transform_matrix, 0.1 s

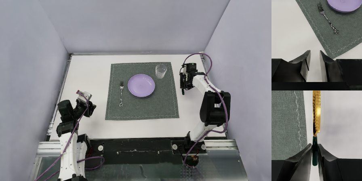R 390 -319 77, 48 -2 -88, -4 -100 0, 11. L 221 267 141, 79 -44 -43, -48 -88 1, 25. Camera -161 15 957, 51 -1 -86, -1 -100 0
right matrix: 0.878 -0.037 0.477 0.390 -0.031 -0.999 -0.021 -0.319 0.478 0.004 -0.879 0.077; gripper: 0.011
left matrix: 0.376 -0.483 0.791 0.221 -0.200 -0.876 -0.440 0.267 0.905 0.008 -0.426 0.141; gripper: 0.025

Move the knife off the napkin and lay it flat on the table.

right matrix: 0.886 -0.005 0.464 0.416 -0.005 -1.000 0.000 -0.348 0.463 -0.003 -0.886 0.078; gripper: 0.000
